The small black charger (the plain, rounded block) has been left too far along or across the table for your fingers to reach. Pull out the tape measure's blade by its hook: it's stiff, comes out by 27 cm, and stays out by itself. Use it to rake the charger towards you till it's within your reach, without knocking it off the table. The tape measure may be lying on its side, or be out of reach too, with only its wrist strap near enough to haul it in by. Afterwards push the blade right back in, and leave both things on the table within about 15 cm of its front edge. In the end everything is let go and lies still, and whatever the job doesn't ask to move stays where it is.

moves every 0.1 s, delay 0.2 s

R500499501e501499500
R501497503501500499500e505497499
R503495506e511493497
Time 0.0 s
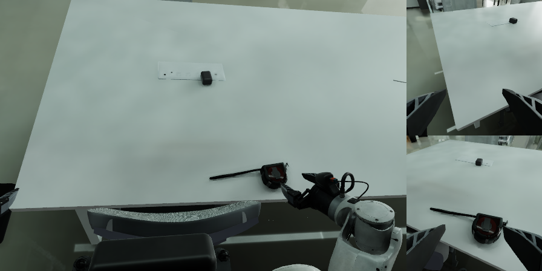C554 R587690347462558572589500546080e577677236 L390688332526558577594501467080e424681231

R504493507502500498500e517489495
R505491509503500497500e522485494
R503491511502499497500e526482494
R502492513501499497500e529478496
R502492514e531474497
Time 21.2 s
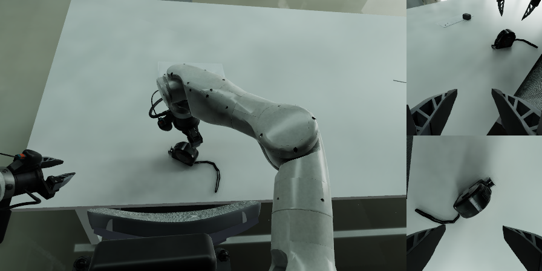C554 R511695385514599507461499592079e552608324 L427690348553563557572501431049e403671236

R503505498496511510500e512502499 L512501506499504500500
R505504500497509508500e510500499 L510501505
R507503500498509508500 L509500504500503501500
R505502500498511511500 L511501505500504501500
R506504498498509508500 L509501504500503501500
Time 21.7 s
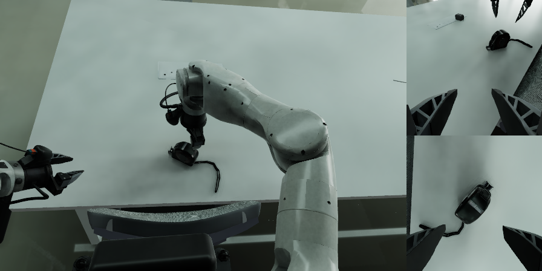C554 R512696385499600501475499597079e558610324 L432691350556563553568500427049e402670241

R506505497498509508500 L509501504500503501500
R503505496498511511500 L511501505499504501500
R507505498498509508500 L509500505499504500500e494496509
R507506496498508508500 L509500505500503500500
R503506496499510510500 L509501505500503501500
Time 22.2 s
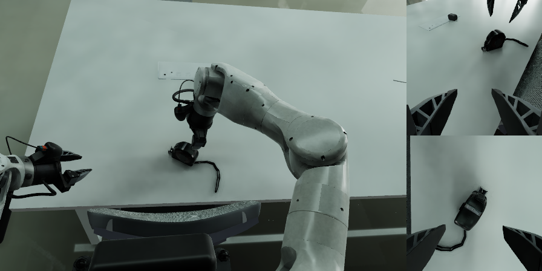C554 R514698385483599500492499600079e567613322 L437691352559564549564500423049e401670245

R506506496499509508500 L509501504500503501500
R507507495499508508500 L508501504500503500500
R504506495500509509500 L509501504500503500500
R507507495500509509500 L509501504499503501500
R506507494500509509500 L509500504499503501500
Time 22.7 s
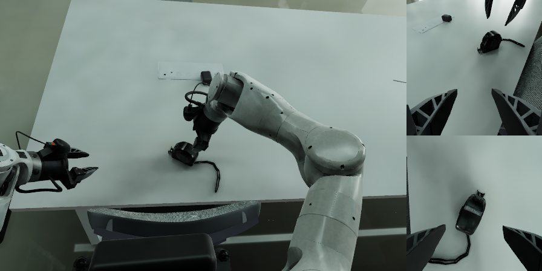C554 R514699384468595504508498600079e576617318 L441692354561564546560501420049e400669248

R506507494500509509500 L507500504500503500500
R506507493500508508500 L506501503
R506505495500506505500 L504501502e496496503
R504505495500505505500 L504500501500502500500e495495503
R503504496501505506500 L502501501
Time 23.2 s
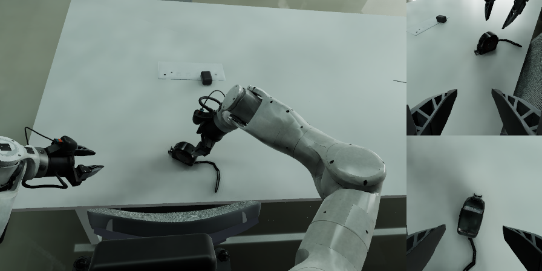C554 R516702382456589511521498598079e585621312 L445692356563564544557500418049e400669252

R504506495501506505500 L503501501
R504505495500506505500 L503500501499501501500
R503505494500505505500 L504500502
R503504496500503503500 L502500501
R503504496500503503500 L501501501
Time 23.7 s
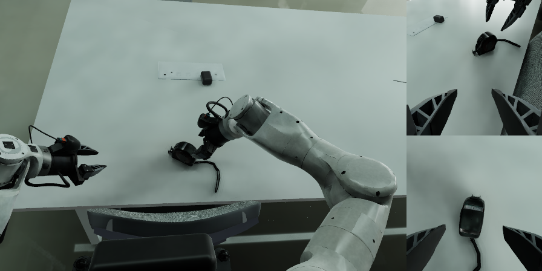C554 R517703381450585518530498595079e591624308 L446692356563565542555501416049e399668253

R502502497501504504500 L501501501500501500500
R503504495501505505500 L502501501
R503505495501505505500 L503500501
R504505495501505505500 L503500501
R503504496500503503500
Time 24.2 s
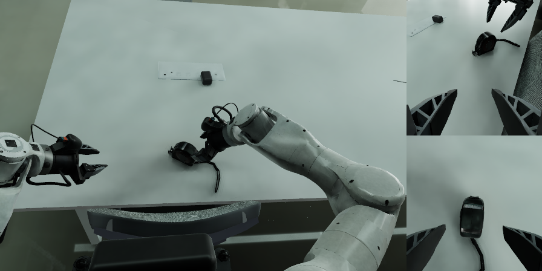C554 R517704380445580523537498593079e594627304 L447692357563566541554501416049e399668254

R503504496500503503500 L502500501
R501503497501504504500 L502501501500501500500
R502503496500503503500 Le496497502
R502502497 Le496497501
hold
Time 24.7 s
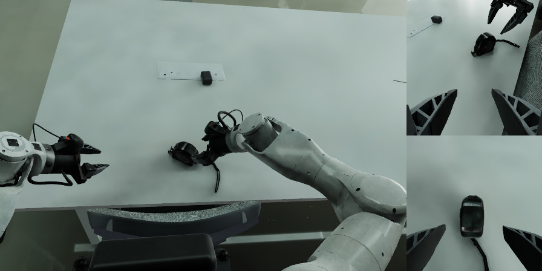C554 R518706379442577527542500591079e597628301 L448692357564565541554500416049e399668255

hold
hold
R497504500
R493509502
R493509502
R491510501500501500500
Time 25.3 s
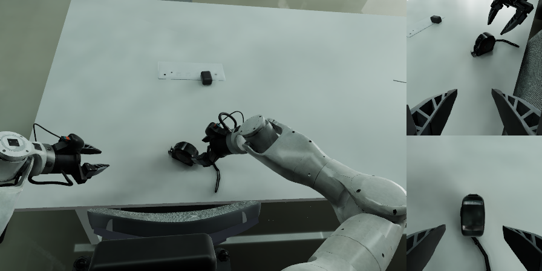C554 R517707379442577528543500590079e597629301 L448692357564566541553500415049e398667255

R491511502
R489512502
R490511503
R491511502
R493509501
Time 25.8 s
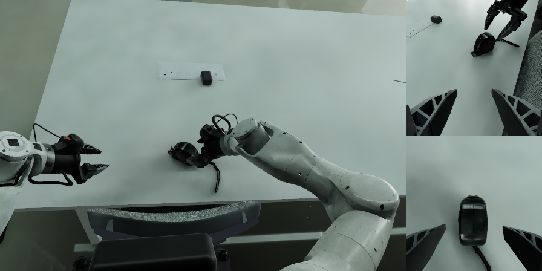C554 R513712381442576529544499590079e593632304 L448692357564566541553500415049e398667255

R494508501
R494507502
R494508501
R494508501
R495507501
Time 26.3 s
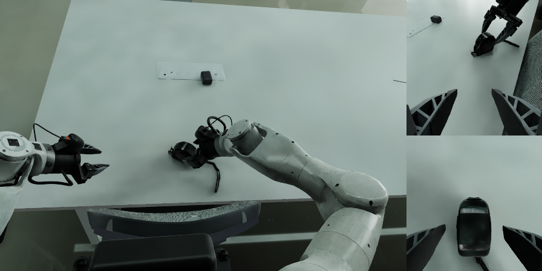C554 R511715382442576529544499590079e590634306 L448692357564566541553500415049e398667255

R495506501
R496506501
R496506501
R497505501
R496504501
